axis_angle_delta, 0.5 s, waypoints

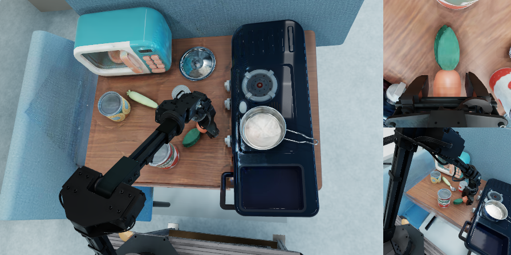R 348 -94 24, 0 0 -100, 69 73 0, 51. Camera 162 -243 747, 23 23 -94, 11 -97 -21

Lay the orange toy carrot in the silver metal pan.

position: 0.8 -0.1 1.2; rotation: -0.17 -0.98 -0.08 2.2; gripper: 0.0
